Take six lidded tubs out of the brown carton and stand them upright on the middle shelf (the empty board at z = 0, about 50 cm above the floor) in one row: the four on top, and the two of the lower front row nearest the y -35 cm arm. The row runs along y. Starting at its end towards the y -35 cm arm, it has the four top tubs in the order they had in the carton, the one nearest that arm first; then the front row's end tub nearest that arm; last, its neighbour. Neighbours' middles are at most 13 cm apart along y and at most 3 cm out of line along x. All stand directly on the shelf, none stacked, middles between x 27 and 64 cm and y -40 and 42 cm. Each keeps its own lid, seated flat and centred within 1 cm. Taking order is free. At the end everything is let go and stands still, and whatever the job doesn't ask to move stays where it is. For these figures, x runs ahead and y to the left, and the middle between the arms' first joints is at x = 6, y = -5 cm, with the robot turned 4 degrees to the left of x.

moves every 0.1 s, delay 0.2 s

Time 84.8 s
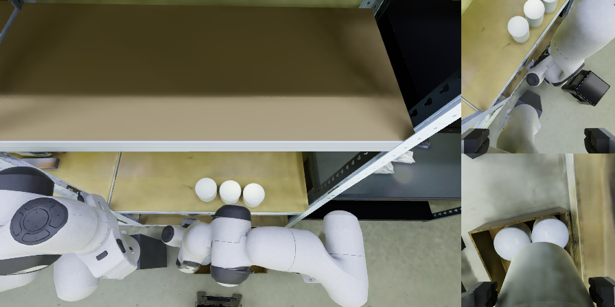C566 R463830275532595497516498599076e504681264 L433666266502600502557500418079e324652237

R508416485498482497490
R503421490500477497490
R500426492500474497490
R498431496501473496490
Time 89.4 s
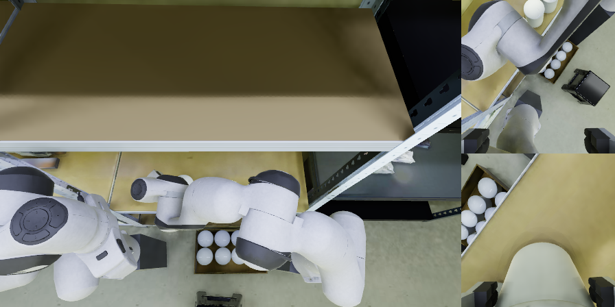C566 R447759322524594524430500572076e523639274 L433666266502600502557500418079e324652237

hold
hold
hold
hold
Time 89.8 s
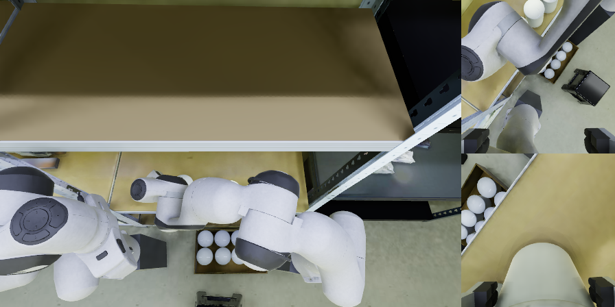C566 R447759322524594524430500572076e523640274 L433666266502600502557500418079e324652237

hold
hold
hold
R500499498499500500514
R498499496
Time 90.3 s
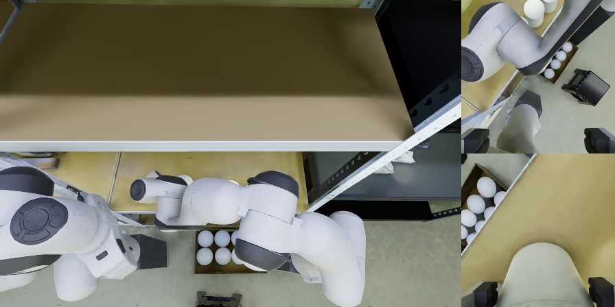C566 R447759322525594524431500572076e523640274 L433666266502600502557500418079e324652237

R493498492
R489497488
R491497478
R494497469
